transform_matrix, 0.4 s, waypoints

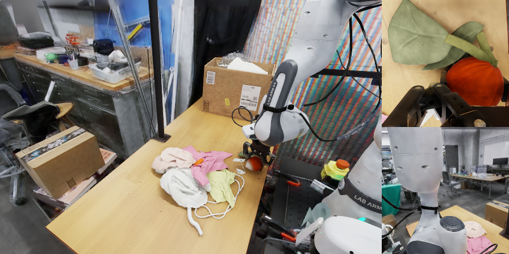R 302 -138 16, 0 1 -100, -98 19 1, 61. Camera 260 536 609, 41 -73 -55, -86 -51 3
matrix: -0.192 -0.981 -0.004 0.302 -0.981 0.192 0.009 -0.138 -0.008 0.006 -1.000 0.016; gripper: 0.061

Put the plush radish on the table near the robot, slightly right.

matrix: -0.192 -0.981 -0.005 0.300 -0.981 0.192 0.008 -0.136 -0.007 0.006 -1.000 0.016; gripper: 0.021
